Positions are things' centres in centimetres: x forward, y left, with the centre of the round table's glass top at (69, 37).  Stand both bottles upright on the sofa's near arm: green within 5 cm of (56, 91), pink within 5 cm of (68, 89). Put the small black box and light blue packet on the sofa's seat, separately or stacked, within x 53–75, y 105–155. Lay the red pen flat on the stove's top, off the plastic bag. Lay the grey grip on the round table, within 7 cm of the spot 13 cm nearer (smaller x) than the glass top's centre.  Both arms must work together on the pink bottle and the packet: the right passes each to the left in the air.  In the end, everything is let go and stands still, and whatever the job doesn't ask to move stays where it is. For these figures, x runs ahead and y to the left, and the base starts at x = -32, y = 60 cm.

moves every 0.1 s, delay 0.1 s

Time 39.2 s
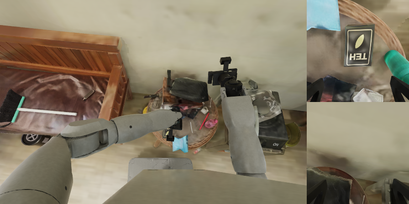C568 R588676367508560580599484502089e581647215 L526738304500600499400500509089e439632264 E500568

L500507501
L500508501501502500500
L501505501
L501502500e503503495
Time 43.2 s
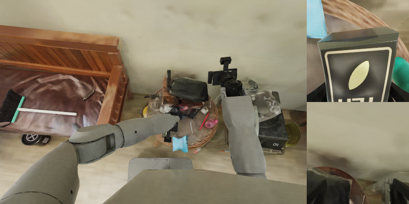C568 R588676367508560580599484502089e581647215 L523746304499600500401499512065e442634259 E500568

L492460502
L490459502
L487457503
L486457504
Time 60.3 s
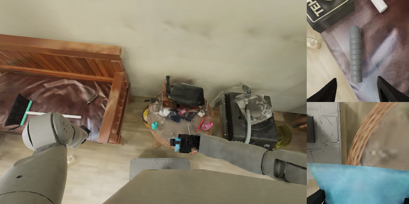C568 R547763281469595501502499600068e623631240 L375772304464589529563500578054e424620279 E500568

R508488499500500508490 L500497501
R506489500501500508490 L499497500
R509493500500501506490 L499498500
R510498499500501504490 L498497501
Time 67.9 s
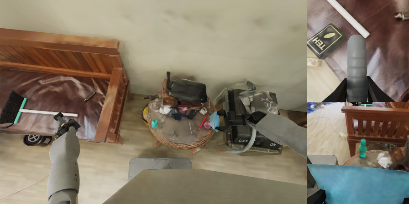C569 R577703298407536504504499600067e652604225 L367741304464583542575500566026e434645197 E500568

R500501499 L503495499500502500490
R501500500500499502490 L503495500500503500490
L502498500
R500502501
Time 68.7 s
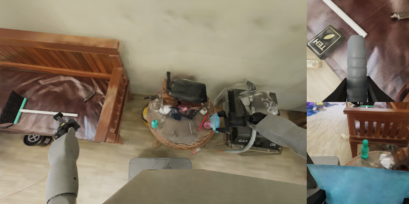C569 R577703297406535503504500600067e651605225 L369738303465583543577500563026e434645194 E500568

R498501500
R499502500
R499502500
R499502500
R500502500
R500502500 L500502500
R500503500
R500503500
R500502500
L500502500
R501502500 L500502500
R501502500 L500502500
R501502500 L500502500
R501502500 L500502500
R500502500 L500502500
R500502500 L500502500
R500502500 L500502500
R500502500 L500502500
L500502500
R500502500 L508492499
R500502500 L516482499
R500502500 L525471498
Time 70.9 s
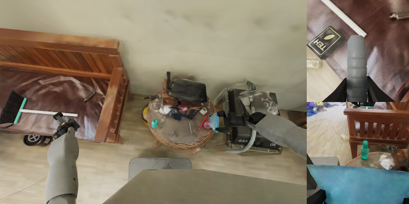C569 R576703297406534503503500600067e651605225 L371732304464583543578501562026e436645190 E500568

R500502500 L534468496
R500502500 L539467494501501499490
R500502500 L540468494501502499490
R500502500 L539478493500505499490
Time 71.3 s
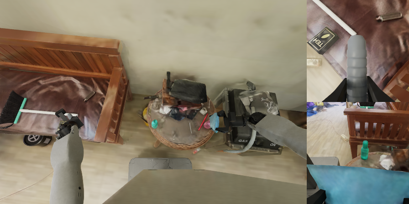C569 R576703297406534503503500600067e651605225 L383719303465583544579501561026e442644183 E500568

R500502500 L538487493499508499490
R500502500 L531494494499507499490
R500502500 L528498493499509500490
R500502500 L533500494500512500490e484492479
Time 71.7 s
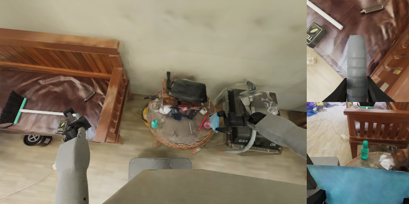C569 R576703297406534503503500600067e651605225 L397715301471584547585500552026e444642175 E500568

R500502500 L532502494500512500490e481492480
R500502500 L527502492499511500490
R500502500 L527501493499512501490
R500502500 L529500496500512501490
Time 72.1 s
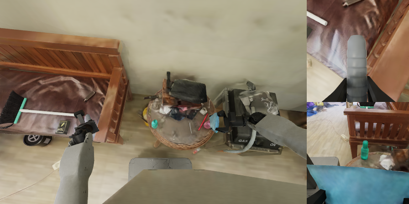C569 R576703297406534503503500600067e651605225 L411715299480584550593500537026e439639168 E500568

R500502500 L533501495499513500490
R500502500 L532502493499513500490e477492491
R500502500 L527501495500512500490e475492493
R500502500 L526501496500512501490
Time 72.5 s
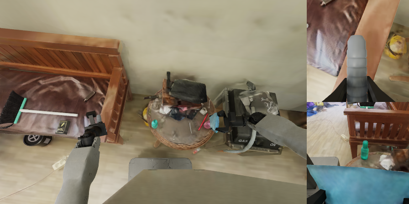C569 R576703297406534503503500600067e651605225 L427715296491585552599500516026e431636165 E500568

R500502500 L529501496499513501490
R500502500 L530501497500512500490
R500502500 L532502496500512500490
L530504496499513501490
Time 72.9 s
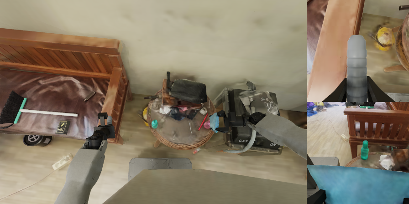C569 R576703297406534503503500600066e651605225 L440716294501585552600500499026e425633165 E500568

R500502500 L526503498499512500490e480498507
R500502500 L528505500500512500490e481499511
R500502500 L529506503501513501490
R500502500 L525506505501511501490
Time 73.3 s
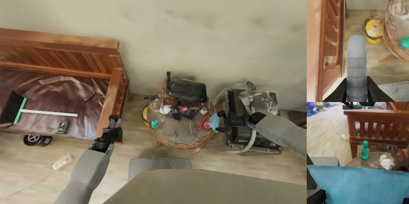C569 R576703297406534503503500600066e651605225 L452717292509586551598500483026e420632167 E500568

L527508504500511500490
R500502500 L530510502499512501490
R500502500 L528509503500512501490
R500502500 L527508505500512500490
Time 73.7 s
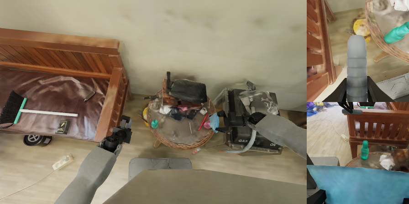C569 R576703297406534503503500600066e651605225 L465720291518586548594499466026e417633173 E500568

R500502500 L529510504500513501490
R500502500 L526509506501512501490
R500502500 L529508506500512500490
R500502500 L531509505500512501490
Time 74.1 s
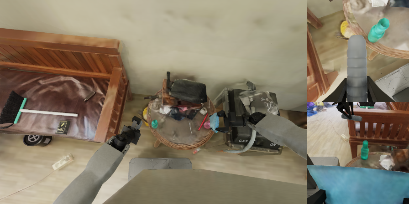C569 R576703297406534503503500600066e651605225 L479724291527586542585499448026e415635181 E500568

R500502500 L528509506501511501490
R500502500 L529508507501512500490e497507528
R500502500 L531510505500513501490e498508530
L527508507500512501490
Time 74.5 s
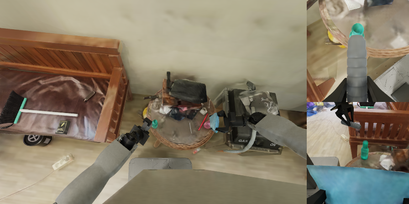C569 R576703297406534503503500600066e651605225 L493728289534587536574499433026e415637190 E500568

R500502500 L527508509501511501490
R500502500 L531509508501512501490
R500502500 L532508506500512500490
R500502500 L535507506500512500490
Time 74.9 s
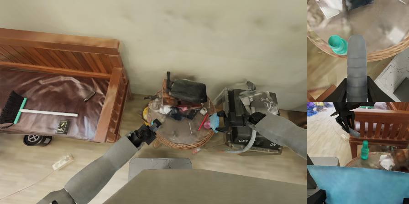C569 R576703297406534503503500600066e651605225 L502731289538588529563499422026e416639199 E500568

L534508508501513500490
R501502500 L530508509501511500490
R501502499 L532508508501511500490
L535509507501513501490
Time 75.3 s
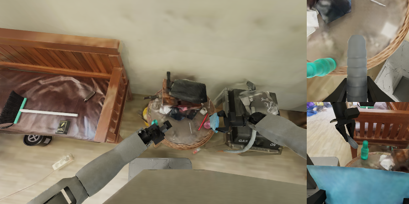C569 R576703297406534503503500600066e651605225 L516735289542588521546499411026e421642210 E500568

R500502500 L533508507500512500490
R500502500 L533509511501511499490
R500502500 L533514511501513500490
L526514510501511501490
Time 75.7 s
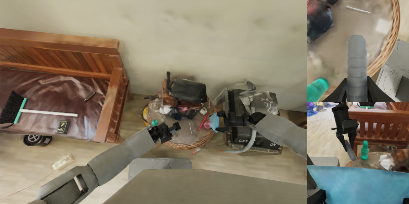C569 R576703297406534503503500600066e651605225 L526740289544589514531499405026e427643219 E500568

R500502500 L528515511501509500490
L528520512501508500490
L524522510500508501490
L526522511501506499490
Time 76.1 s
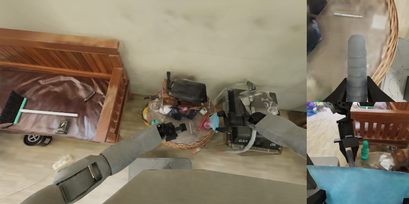C569 R576703297406534503503500600066e651605225 L535748291545589508519499402026e437645228 E500568

L526525512501504499490
L523526510500503500490
L521526507
L518526506
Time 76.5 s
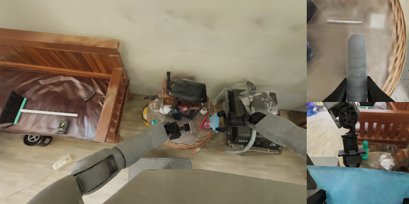C569 R576703297406534503503500600066e651605225 L543757293546589506514499401026e450645233 E500568

L515524506
L511520504
L508516504
R500502500 L505514504
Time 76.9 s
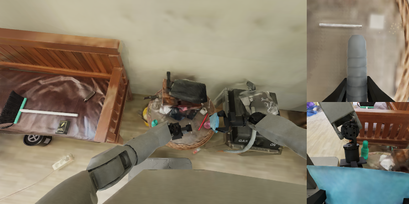C569 R576703297406534503503500600066e651605225 L546766294546589505514499401026e461645236 E500568

L504512504
L504508504
L504506504
L503507504
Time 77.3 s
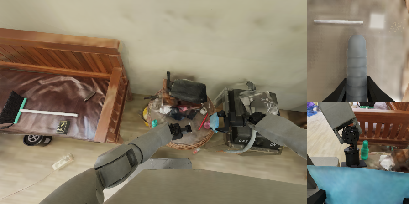C569 R576703297406534503503500600066e651605225 L547769294546589505514499401026e466644237 E500568

L503508503
L503508502
L504505503
L504502503
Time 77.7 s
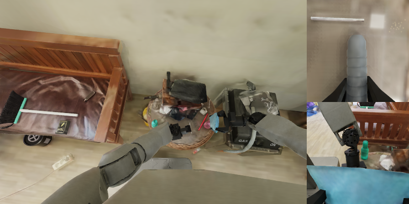C569 R576703297406534503503500600066e651605225 L547772294546588505514499401026e470644238 E500568

L503501503
L501502502
L501502503
L501501502
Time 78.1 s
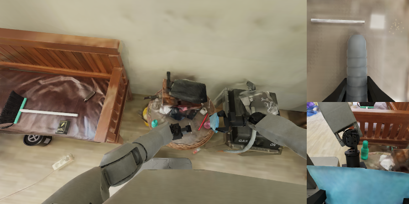C569 R576703297406534503503500600066e651605225 L547772295546589506514499401026e471644239 E500568

L501501502
hold
L500502500
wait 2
L500502501
L500502500
R500502500
hold
R500502500 L500502500
R500502500 L500502500
L500502500
L500502500
L500502500
R500502500 L500502500
R500502500
R500502500
R500502500 L500502500
R500502500
R500502500
R500502500 L500502500500500500525
R500502500 L500502500500500500525
